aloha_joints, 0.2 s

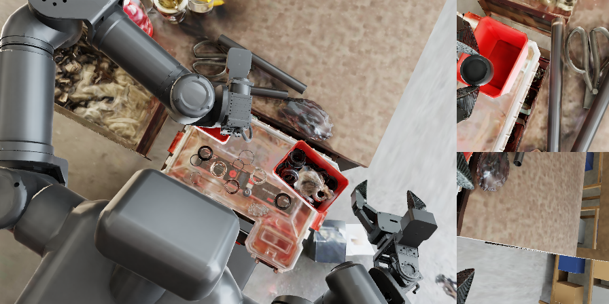R joints 19 -8 -28 -153 17 71 58, 378 -342 183, 78 21 -58, 27 -96 2, 95. L joints 85 149 70 -129 171 -33 82, 321 58 129, 3 14 -99, 40 -91 -12, 40. Camera 148 -50 1061, 12 7 -99, 50 -87 0
[1.488, 2.597, 1.228, -2.244, 2.980, -0.575, 1.436, 0.43, 0.325, -0.146, -0.487, -2.665, 0.295, 1.240, 1.009, 1.00]

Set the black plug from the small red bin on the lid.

[1.514, 2.709, 1.265, -2.192, 3.001, -0.668, 1.450, 0.38, 0.325, -0.146, -0.487, -2.665, 0.295, 1.240, 1.009, 1.00]
